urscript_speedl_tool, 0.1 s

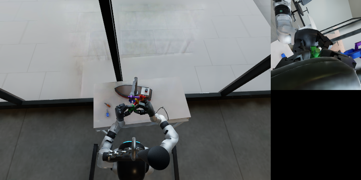R 8 864 262, -99 3 -14, -8 -92 37, 21, tips -29 71 131, -24 94 129, -57 44 58. L -14 873 275, 92 -16 37, -27 -93 26, 24, tips 23 62 121, 23 89 125, 50 34 46. Camera 1100, 1 91 42, 100 -1 0

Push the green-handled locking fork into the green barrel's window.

speedl(in_tool([0.002, -0.006, 0.005, 0.04, 0.02, 0.00]), a=5) # right
rq_move(182) # right
set_thumb([0.000, 0.000, 0.000]) # right
set_index([0.000, 0.000, 0.000]) # right
set_middle([0.000, 0.000, 0.000]) # right
speedl(in_tool([0.000, 0.018, -0.048, 0.27, 0.02, 0.37]), a=5) # left
rq_move(255) # left
set_thumb([0.000, 0.000, 0.000]) # left
set_index([0.000, 0.000, 0.000]) # left
set_middle([0.000, 0.000, 0.000]) # left
